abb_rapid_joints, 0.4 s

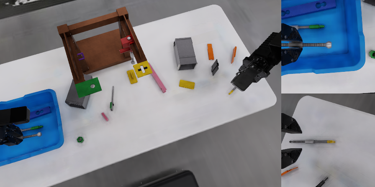R joints -98 -66 135 -89 11 6 52, 418 -501 94, 5 -26 -96, 91 42 -6, 33. L joints -62 56 -79 -76 -9 12 -74, 464 399 95, -9 2 -100, -99 13 9, 13. Camera 227 17 817, 33 -11 -94, -32 -95 0
T_ROB_R: MoveAbsJ [-97.7,-65.8,134.6,-89.1,11.2,6.3,52.5], vmax, fine, tool0;
T_ROB_R: g_MoveTo 32.7;
T_ROB_L: MoveAbsJ [-61.6,56.5,-79.1,-76.3,-9.2,11.9,-74.1], vmax, fine, tool0;
T_ROB_L: g_MoveTo 12.7;

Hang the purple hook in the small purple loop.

T_ROB_R: g_MoveTo 32.9;
T_ROB_L: MoveAbsJ [-63.3,60.5,-80.0,-93.7,-17.1,21.8,-74.5], vmax, fine, tool0;
T_ROB_L: g_MoveTo 0.0;
